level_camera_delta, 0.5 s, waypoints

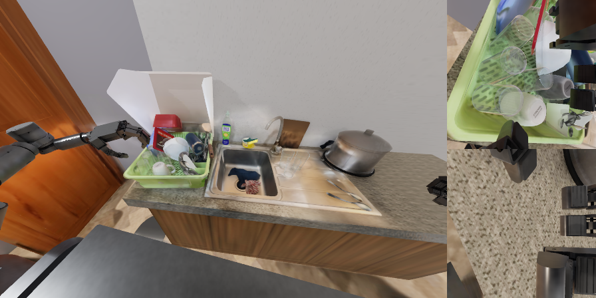R 918 479 311, -21 94 28, -84 -3 -54, 39, tips -59 -67 136, -68 -113 134, -44 -130 133, -6 -90 64. L -429 352 487, 27 96 -1, 69 -19 70, 68, tips -58 74 135, -70 147 128, -49 176 130, -11 105 32. Base. Head 12 36. Camera 600, 0 58 81, 100 0 0

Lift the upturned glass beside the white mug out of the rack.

R500500500500500500502i500500500m500500500r500500500 L503604498496502501501t500501500i500499500m500500500r500500500 B500500500
